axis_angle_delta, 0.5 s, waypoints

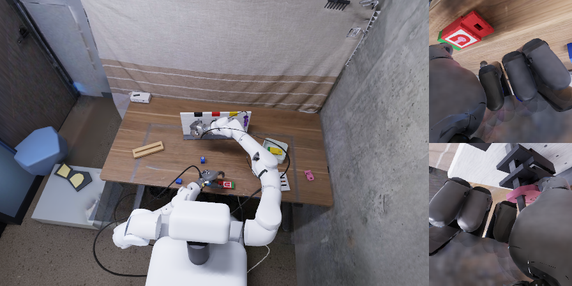R 692 97 171, 70 8 -71, 11 -99 -1, 39, tips -24 -140 237, -22 -185 237, -4 -138 138, 19 -142 130, 32 -145 124. L 389 -70 63, 1 -50 -87, 100 1 1, 52, tips -54 138 231, -52 197 232, -18 138 131, 4 142 127, 23 145 123. Camera -184 -41 1394, 54 2 -84, 7 -100 2

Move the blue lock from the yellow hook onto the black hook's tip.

right position: 0.0 0.0 0.0; rotation: 0.15 0.97 0.20 0.3; gripper: 5.2; thumb: -0.2 0.5 0.2; index: -0.2 -0.4 0.1
left position: 0.0 0.0 0.0; gripper: 5.4; index: 0.0 0.0 0.0; ring: 0.0 0.0 0.0; little: 0.0 0.0 0.0
